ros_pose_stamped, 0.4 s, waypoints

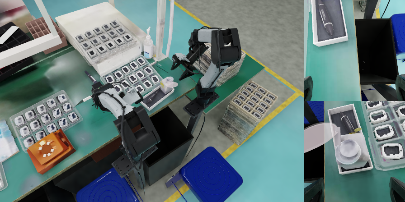R 183 -205 111, 14 71 -69, 98 -20 0, 79. L 146 115 119, -9 -60 -79, -99 14 0, 98. Camera -261 352 912, 41 -35 -84, -65 -76 0
right_pose: {position: {x: 0.1827, y: -0.2047, z: 0.1108}, orientation: {x: -0.713, y: -0.582, z: -0.301, w: 0.249}}
right_gripper: {position: 0.0794}
left_pose: {position: {x: 0.1464, y: 0.1150, z: 0.1194}, orientation: {x: 0.621, y: -0.714, z: 0.210, w: 0.245}}
left_gripper: {position: 0.0976}

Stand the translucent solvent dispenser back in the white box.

right_pose: {position: {x: 0.1830, y: -0.2094, z: 0.1139}, orientation: {x: -0.716, y: -0.584, z: -0.297, w: 0.240}}
right_gripper: {position: 0.0798}
left_pose: {position: {x: 0.1464, y: 0.1150, z: 0.1193}, orientation: {x: 0.623, y: -0.712, z: 0.209, w: 0.248}}
left_gripper: {position: 0.0982}
